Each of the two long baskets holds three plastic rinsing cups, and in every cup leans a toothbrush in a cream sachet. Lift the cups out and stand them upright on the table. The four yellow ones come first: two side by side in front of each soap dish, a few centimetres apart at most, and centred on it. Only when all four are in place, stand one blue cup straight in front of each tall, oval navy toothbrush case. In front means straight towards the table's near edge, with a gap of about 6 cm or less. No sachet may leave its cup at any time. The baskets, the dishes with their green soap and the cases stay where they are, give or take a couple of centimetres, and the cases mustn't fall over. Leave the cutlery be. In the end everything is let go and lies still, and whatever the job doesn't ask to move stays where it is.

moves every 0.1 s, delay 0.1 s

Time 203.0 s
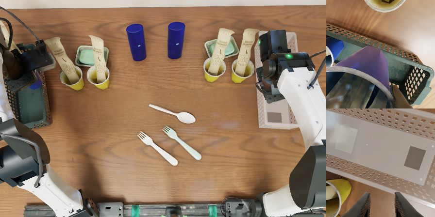C571 R581685330535592519525510404025 L405675331495600508557510418005

R501490498502497497500 L564481502502486502496
R501491498502498498500 L563485503502486502496
R500491498502498498500 L564485508505486502496
R500491498502498499500 L563484513508486502496
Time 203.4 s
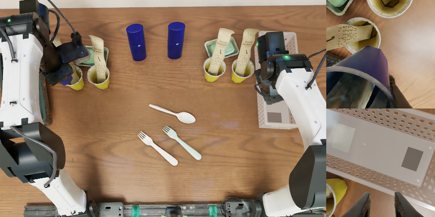C571 R581686329536591518527508404025 L429674334495600506561508421005

R500491498503498499500 L563488513508486502496
R500491499503499499500 L563493513507486502496
R500491501 L561502517506485502496
R500495501 L559512520505485502496
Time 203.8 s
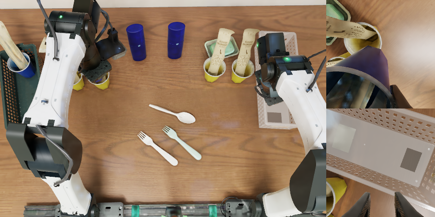C571 R581684328537591520529509405025 L454674337495600508565509425005

R500498501 L554522524505484502496
R500498501 L550526526505484501496
R500498501 L540527527505484501496
L533527527504485501496
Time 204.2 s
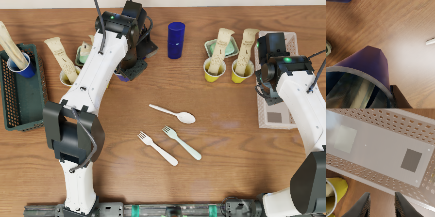C571 R581684328537590520529509405025 L474685343495600507571509431005

L521523521504487502496
L513520517504488502496
L504515509503491503496
L499513505502493503496
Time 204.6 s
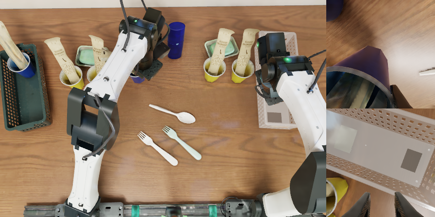C571 R581684328537590520529509405025 L482697347494600505578508438005

L497509502501498503496
L496508500500501504496
L496504501501502504496
L496501502502502503496
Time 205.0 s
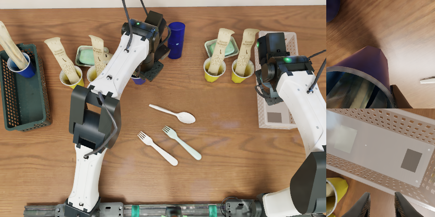C571 R581684328537590520529509405025 L483701348494600504579508439005

L496499502502501503496
L496497501502501503496
L497495502502500503496
L497495502502500503496
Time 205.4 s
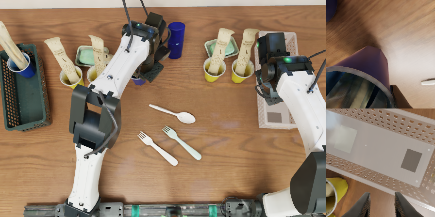C571 R581684328537590520529509405025 L482702348493600504579508439005

L497495502502500503496
L498495502
L499495501
L500495501
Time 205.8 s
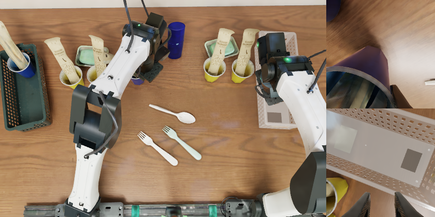C571 R581684328537590520529509405025 L482702348491599505578511438005

L501496502
L501496502
L502495502
L501496502
L501496502
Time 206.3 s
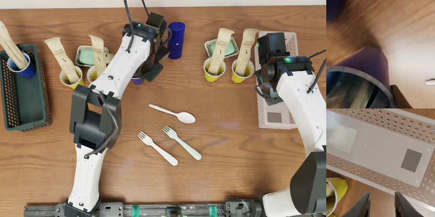C571 R581684328537590520529509405025 L481702348490599506578511438005

L501497501
L501498501
hold
hold
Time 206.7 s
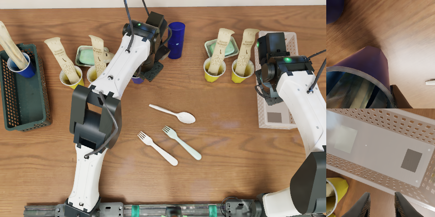C571 R581683329537590521529510405025 L482701348490599506578511438005

L500503500
L500506500
L500510499
L500513498
L498515496
L498516493
L498514494
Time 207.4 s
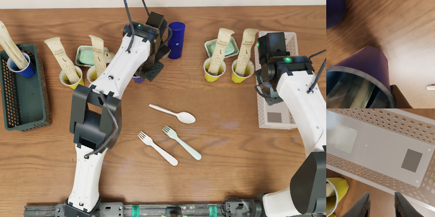C571 R581683329537590521529510405025 L482702350491599508578512439005

L498513494
L498512494
L498512494
L498511494
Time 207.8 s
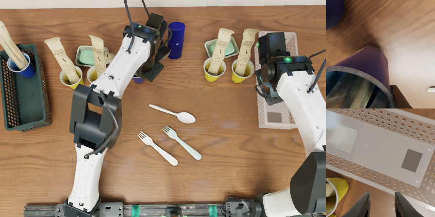C571 R581683329537590521529510405025 L482703350491599508578512439005

L498510494
L498510494
L498510494
L498508495
